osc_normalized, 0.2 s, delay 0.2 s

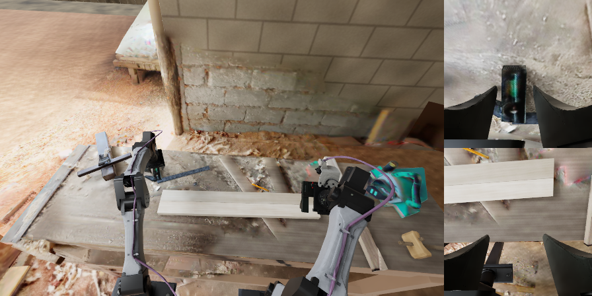R 279 -359 250, 56 0 -83, 0 -100 0, 86. L 543 350 17, 34 15 -93, 41 -91 0, 57. Camera -48 -34 894, 67 3 -75, 7 -100 3

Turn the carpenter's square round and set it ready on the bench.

[0.000, 0.000, 0.000, 0.000, 0.000, 0.000, -1.00, 0.014, 0.001, 0.058, 0.009, -0.027, 0.001, 1.00]
